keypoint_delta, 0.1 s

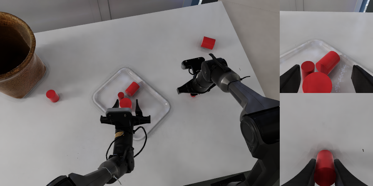R 211 860 342, -2 100 8, 96 0 27, 23. L -43 805 274, 5 33 94, 100 -8 -2, 66. Camera 901, 0 93 36, 100 0 0

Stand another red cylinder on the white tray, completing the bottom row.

R500500500522500507478500494 L506480497518507485529524494
